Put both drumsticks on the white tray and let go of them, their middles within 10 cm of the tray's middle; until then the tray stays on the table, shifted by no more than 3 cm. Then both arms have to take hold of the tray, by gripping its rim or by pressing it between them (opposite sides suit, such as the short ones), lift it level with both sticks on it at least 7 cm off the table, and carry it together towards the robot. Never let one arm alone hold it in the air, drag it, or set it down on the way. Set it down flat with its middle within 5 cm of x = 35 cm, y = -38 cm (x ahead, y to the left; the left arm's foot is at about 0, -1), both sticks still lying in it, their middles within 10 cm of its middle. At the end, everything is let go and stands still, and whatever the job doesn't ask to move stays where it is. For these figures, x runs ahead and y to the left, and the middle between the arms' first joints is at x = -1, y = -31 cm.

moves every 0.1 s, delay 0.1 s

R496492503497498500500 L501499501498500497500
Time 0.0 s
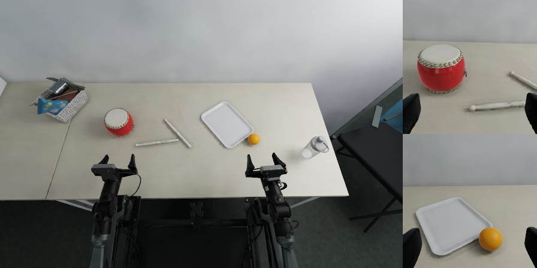C562 R563702334488516598599504511101 L420706335501523597600497500100

R493485506495496499500 L502499502496499494500
R487474512492494499492 L503497503494499490500
R483468516489492498492 L504495504493498487500
R481467518488492498500 L504494504493498485500
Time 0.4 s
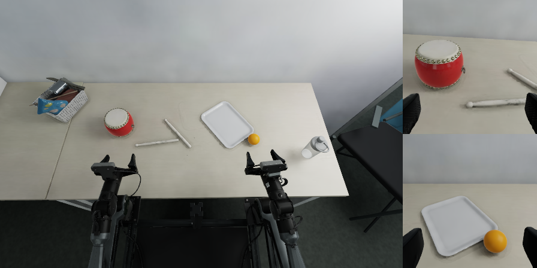C562 R561697337484522596599504515095 L420706335502527596600492500100

R479471522488492498495 L504495505492497485495
R477476526487492498495 L505496506491497484495
R475478528487491497500 L505496507491497484500
R483486519491494497500 L504497505494498489500
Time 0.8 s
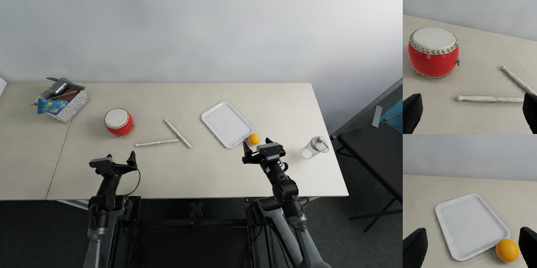C562 R554687344476535590597505524089 L422705337504536593597478504096

R481490520492494497494 L503497505494497489500
R476492524491493497494 L504497506493497488500
R472490530490493496500 L505496508492496486500
R481493522493495497500 L504497506494497489500
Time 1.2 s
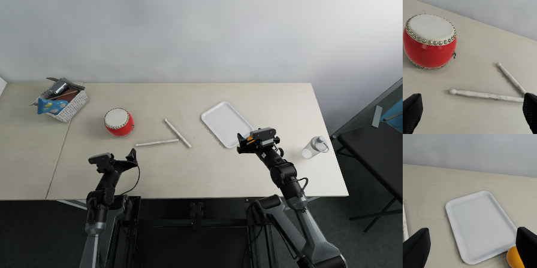C562 R547682351470545584595506531083 L423704338506543590594468509096

R480497522493496497495 L504498507494496489495
R475500524492495496495 L505498508493495488495
R469500529491494496500 L505498509491495487500
R479500521494496497500 L504498507494496491500
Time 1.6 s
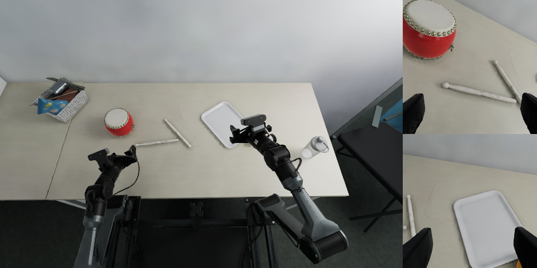C562 R539681359467552578593506536079 L424704340508549587589457516091

R478503520494496496494 L504499507493496492500
R474506522493495496494 L505500509492495491500
R468507527492494495500 L505500511491494489500
R478506519494496496500 L504499508494496492500
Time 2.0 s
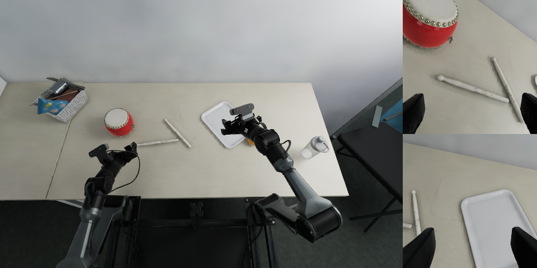C562 R531682366465560572591506540073 L425704342509555583583449525091

R476509517494496496495 L504500509493496493493
R473511519494495496495 L506501510492496491493
R467514523493495495500 L507502512490494488500
R477511517495496496500 L505501508493496492500
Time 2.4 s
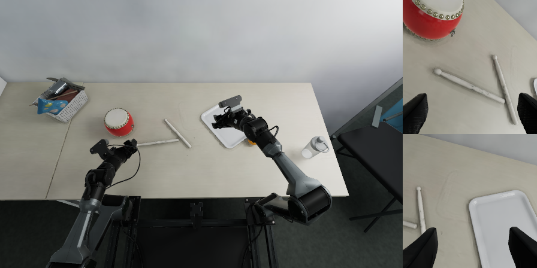C562 R522685373463566566589505545069 L426704345510562578577445533085

R476513515495496497494 L506502509493495491500
R473516515495496496494 L506503510492494490500
R467520518494495495500 L507504513490493489500
R476515512495496496500 L507502509493495492500
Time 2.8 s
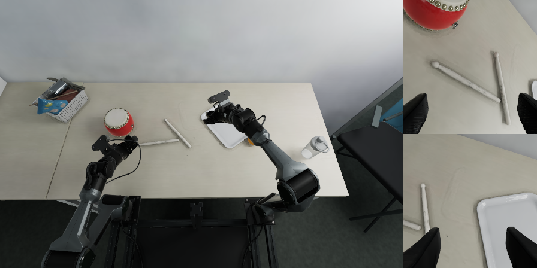C562 R513690378462571560587505549063 L427705348511567573570442543085

R477517511495497496495 L507503510493494492492
R474520511495496496495 L508505511492493491492
R468525513495496495500 L508507513490492490495
R478519509496497496500 L506504509493495493500
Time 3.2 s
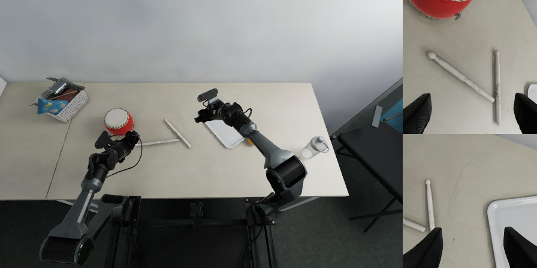C562 R504696382463576554585505552059 L429707351513572568560440553078

R478520508496497496494 L506505509492495494495
R475522508496496496494 L508507511491494493495
R470527510495496495500 L509509513490492491500
R479521506496497496500 L507506509493494493500
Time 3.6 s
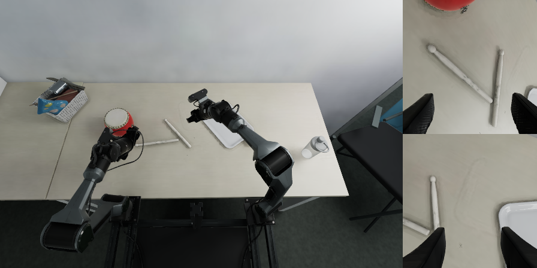C562 R496703385463579549583504556054 L431709354513578562553442562073

R480523504496497496495 L508507509492493493495
R477525504496496495495 L510510510491493493495
R472530505496496495500 L511511513489491492500
R480524503496497496500 L508508509492493494500
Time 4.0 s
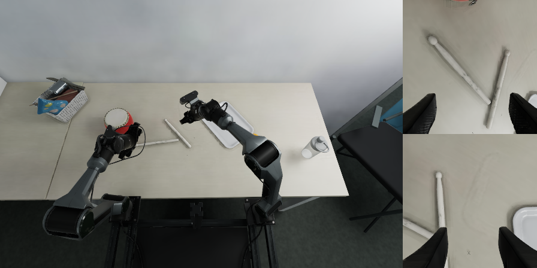C562 R488711387465583543581504559049 L432712358514583555544446571068

R482525501496497496494 L508509509492493494494
R480527501496497495494 L509511510491492493494
R475532500496496495500 L511514512489491493500
R482525498497497496500 L509510508492493494500
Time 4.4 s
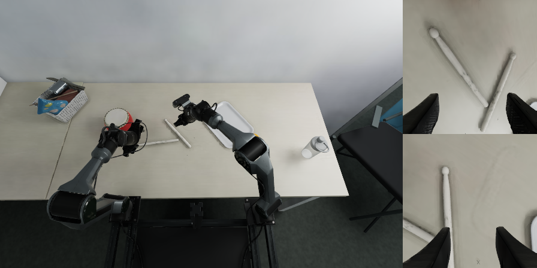C562 R481720387466586538579504561044 L434716361514587548535451580063

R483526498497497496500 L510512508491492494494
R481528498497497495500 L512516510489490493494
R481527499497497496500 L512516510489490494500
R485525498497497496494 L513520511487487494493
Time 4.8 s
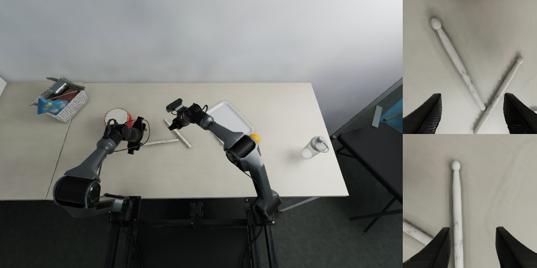C562 R474729387468589534577503564044 L437720364514590540524458587058

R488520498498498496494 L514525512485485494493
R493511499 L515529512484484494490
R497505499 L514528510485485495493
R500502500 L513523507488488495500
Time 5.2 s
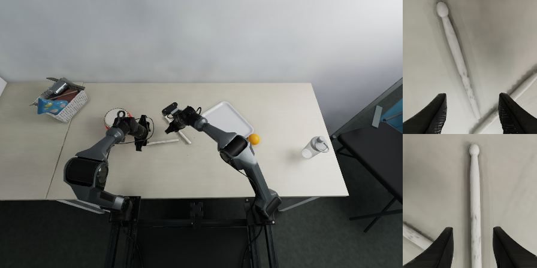C562 R471735386470590531575502566038 L440729368514595528508471595047

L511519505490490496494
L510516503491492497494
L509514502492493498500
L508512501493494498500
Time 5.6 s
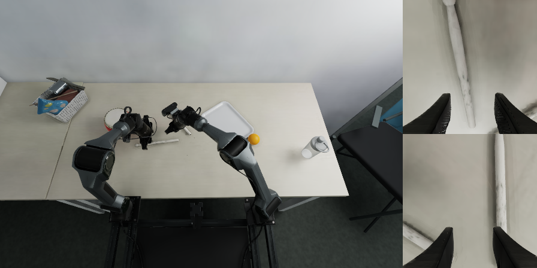C562 R471735386471590531575502566038 L442735371514597520496480598040

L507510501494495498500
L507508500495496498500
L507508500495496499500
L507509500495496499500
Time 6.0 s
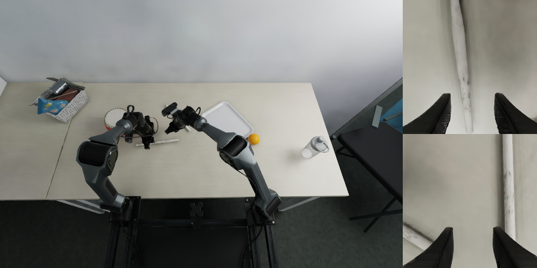C562 R471735386471591531575501566038 L444738371514598516491485598040

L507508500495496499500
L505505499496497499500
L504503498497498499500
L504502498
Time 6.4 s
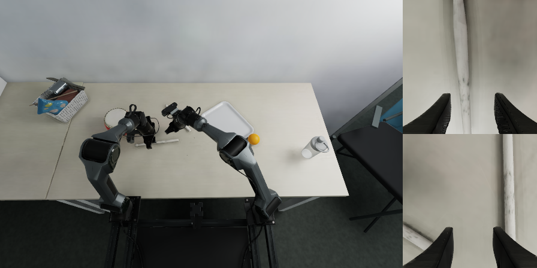C562 R471735386471591531575501566038 L444740372513598514488488599040

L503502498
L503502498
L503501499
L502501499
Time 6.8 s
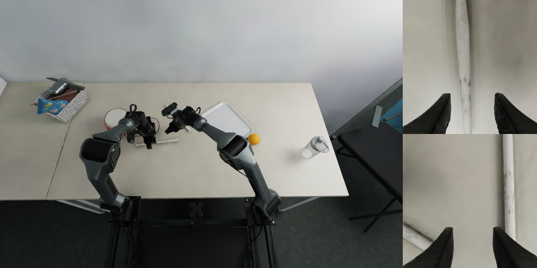C562 R471735386471591531575501566038 L445740371514598512487489599040

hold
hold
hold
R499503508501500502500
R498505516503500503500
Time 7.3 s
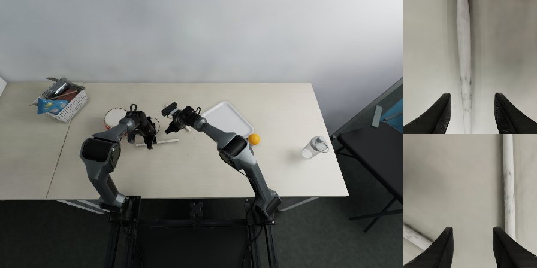C562 R471735386471591531575501566038 L445740371514598512487490599040

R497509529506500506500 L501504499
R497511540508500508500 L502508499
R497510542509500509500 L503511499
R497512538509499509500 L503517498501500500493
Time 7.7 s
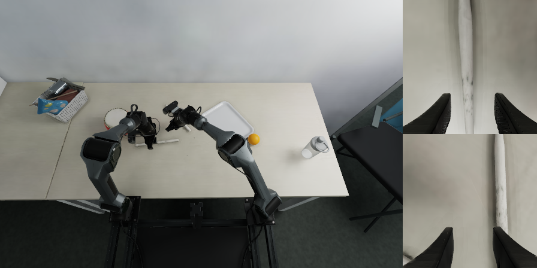C562 R470739394468588535575501566038 L446741371514598511487491599040

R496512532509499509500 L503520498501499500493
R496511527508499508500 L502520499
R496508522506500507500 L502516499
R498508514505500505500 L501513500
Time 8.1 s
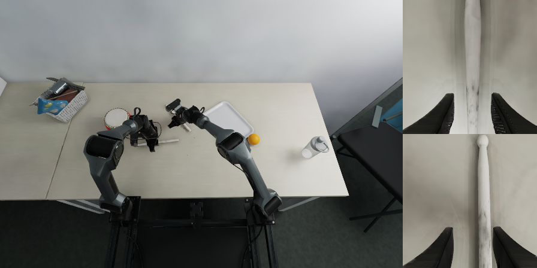C562 R470745403461582541574501567038 L447747370514598511486491599034

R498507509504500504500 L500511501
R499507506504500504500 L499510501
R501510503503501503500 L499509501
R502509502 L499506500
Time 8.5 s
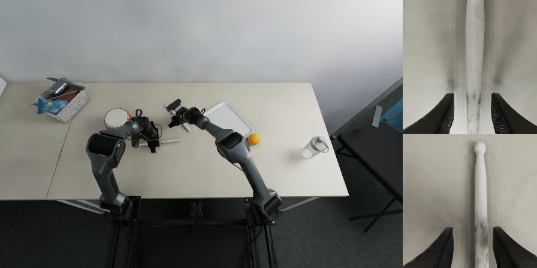C562 R469747405458579545574501567038 L447750370514598511485491598034

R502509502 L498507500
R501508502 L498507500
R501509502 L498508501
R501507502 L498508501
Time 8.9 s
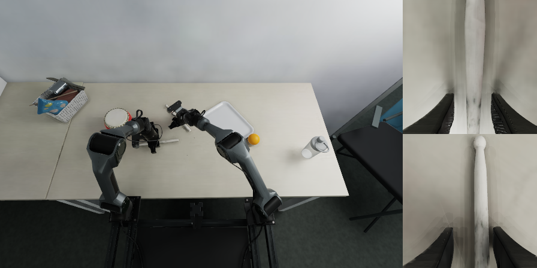C562 R469749405458578546574501567038 L447751370514598511485491599034

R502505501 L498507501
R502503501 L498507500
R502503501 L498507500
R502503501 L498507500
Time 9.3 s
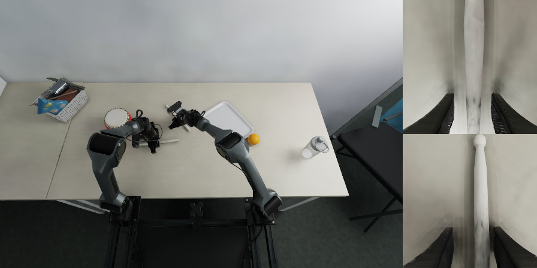C562 R469750406458578546574501567038 L447751370514598511486491599034

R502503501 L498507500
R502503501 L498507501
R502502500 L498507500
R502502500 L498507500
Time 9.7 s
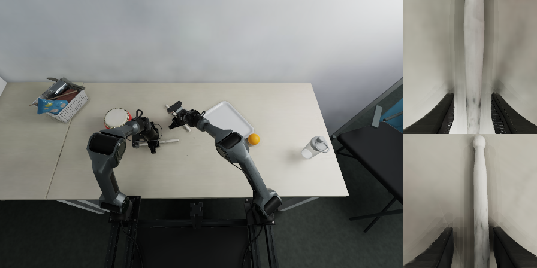C562 R468750406457577547574501567038 L447751370514598511486491599034

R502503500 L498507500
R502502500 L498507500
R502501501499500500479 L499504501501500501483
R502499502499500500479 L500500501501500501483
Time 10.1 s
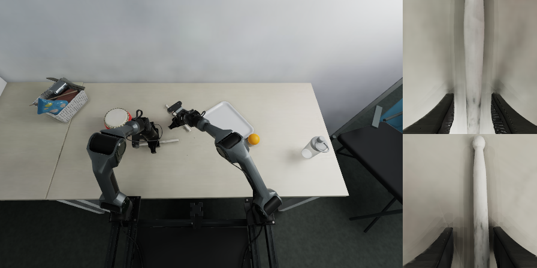C562 R468750406457577547575502567033 L447751370515598511486491599030

R502499502499499499473 L499500501501500501474
R501499501500499499482 L498501501501501501481
R501499500500499499487 L498501501501501501487
R500499500499500499487 L498501501501501501487
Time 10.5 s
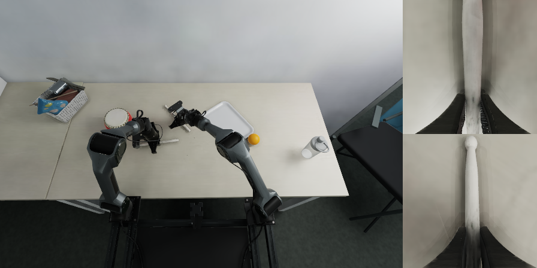C562 R469750407457577546575502567013 L448751370515598511485491599013

R500499500499500499487 L498500501501501501487
R500490500 L498492501
R500480500 L498483501
R512470499499500501490 L499474501504507499490
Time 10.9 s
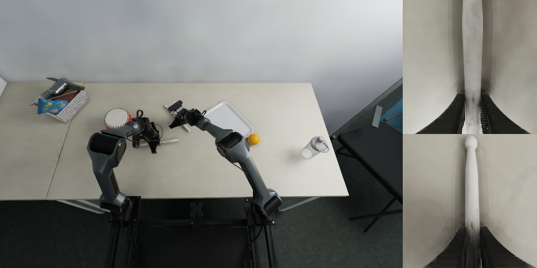C562 R469750406457578545574502567013 L448751370514598511485491599013

R523459499499501503490 L500467502507513498490
R534463501500501505490 L504471504508516497490
R538472502500502505490 L507478504507516497490
R540482502501501505490 L509483504507514497490
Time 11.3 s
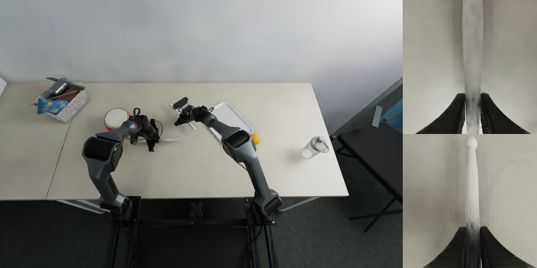C562 R478743405457580542575506565013 L449744370517597514498486599013

R525486503502501504490 L507487504505510498490
R525485504503501504490 L510489505506510497490
R529484504503501505490 L514489506506511497490
R535484503503501505490 L518489508508513497490
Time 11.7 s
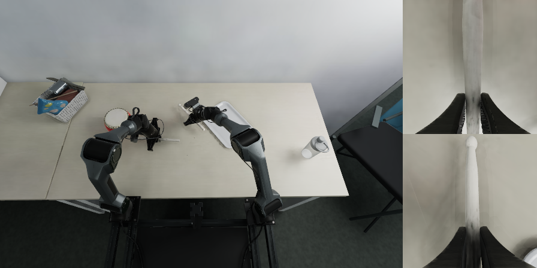C562 R490743404456580540576510564013 L451742371521596515510482598013

R526485505504501504490 L515490506506510497490
R527485506504502503490 L515490507507510497490
R532485505503501503490 L516490509508511497490
R537486503502501503490 L519490510509513497490
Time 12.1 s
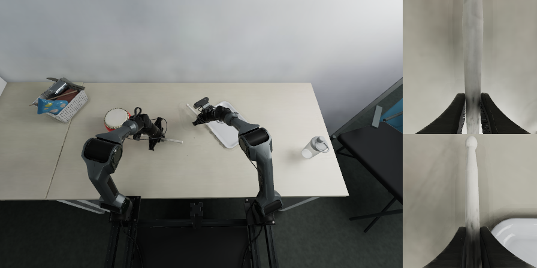C562 R501742404454579540577513563013 L456740371526595516521478595013

R528486504502501503490 L515491509507509497490
R528488501502500503490 L515492509507509497490
R531489499501500503490 L516492509507511497490
R536489498501500504490 L519493510508513497490
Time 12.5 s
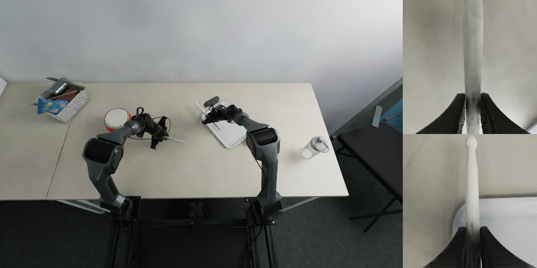C562 R513741405453578541578515561013 L461739373531593518531472591013

R527489500501500503490 L514494508506510498490
R527489500501500503490 L514495508506509498490
R530489499501500503490 L516494508507510498490
R536489498500499503490 L519494509508513497490
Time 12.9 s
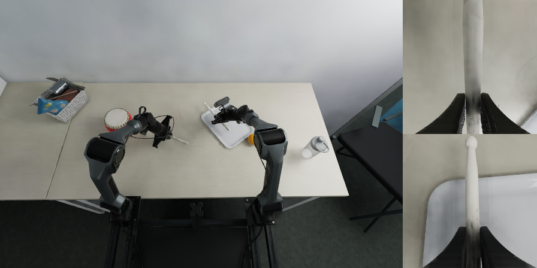C562 R524741404452577541578518559013 L465738374535592519541467585013

R527490500 L514494508506510497490
R527490499501500503490 L516494508507511497490
R528490498 L517494508507512497490
R528490498500499503490 L519493508507513497490
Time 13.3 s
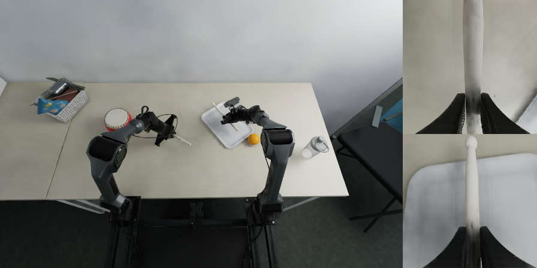C562 R536741404450577540579520558013 L470737375540589519550461577013

R519490500 L514494507505509498490
R512490500 L515494506506510498490
R509490500 L518494506506512497490
R508490500502498501490 L519494506506513497490
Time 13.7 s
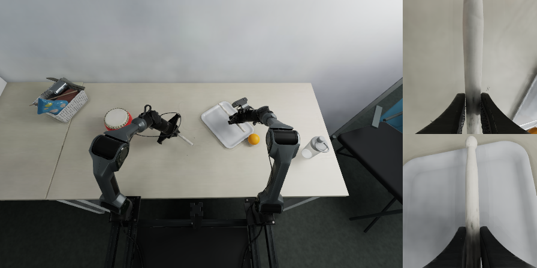C562 R543741403449576540579524556013 L475736377544587520558455568013

R505491501 L518494505506512497490
R501491501 L515494503505510497490
R498491501 L513494503504509498490
R497491501 L512494503504508498490
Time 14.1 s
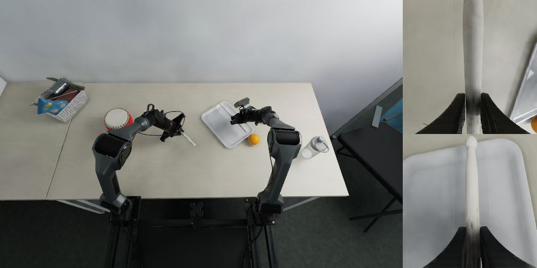C562 R546740403448576540579524557013 L480735379549585519564450558013

R497491501 L510495503503507498490
R497491502 L510495503503506498490
R498492502 L510495503503506498490
R498493502 L508495502502505498490
